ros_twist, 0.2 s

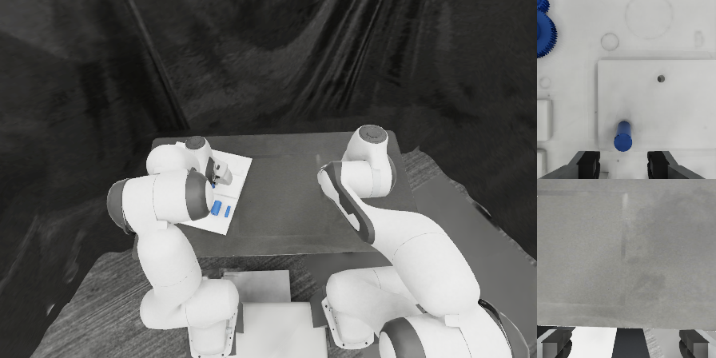R 334 -243 316, 2 1 -100, -1 -100 -1, 78. L 505 251 83, -1 0 -100, -33 -94 0, 34. Camera -95 38 1197, 47 -3 -88, -7 -100 -1

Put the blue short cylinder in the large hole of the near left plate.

right_twist: {linear: {x: 0.000, y: 0.000, z: 0.000}, angular: {x: 0.00, y: 0.00, z: 0.00}}
right_gripper: {position: 0.078}
left_twist: {linear: {x: 0.002, y: 0.001, z: -0.002}, angular: {x: 0.00, y: 0.00, z: 0.00}}
left_gripper: {position: 0.035}
